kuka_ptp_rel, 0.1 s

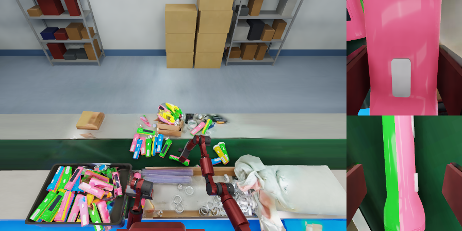R joints 161 -102 -76 -26 -2 87 -60, 666 -114 58, 13 29 -95, 90 -43 0, 58. L joints -92 -130 133 -116 44 132 -6, 357 150 85, 11 -1 -99, -16 -99 0, 43. Camera -55 -43 1267, 69 -1 -72, -1 -100 0

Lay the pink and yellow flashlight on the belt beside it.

R: GRIP(57.9)
L: PTP_REL {A1 -1.67, A2 -0.05, A3 -1.47, A4 1.67, A5 -1.04, A6 -0.08, A7 1.08}
L: GRIP(32.3)
